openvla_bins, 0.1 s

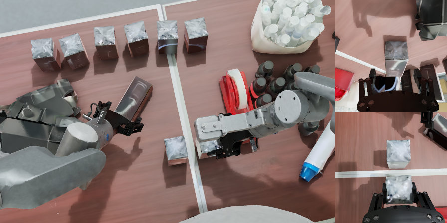R 95 63 1152, -56 28 78, -20 -96 20, 41. L -100 8 1203, 25 -24 94, -87 -47 11, 69. Camera 1253, 0 -21 -98

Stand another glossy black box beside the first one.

121 129 132 128 128 128 0 127 128 138 128 128 128 220
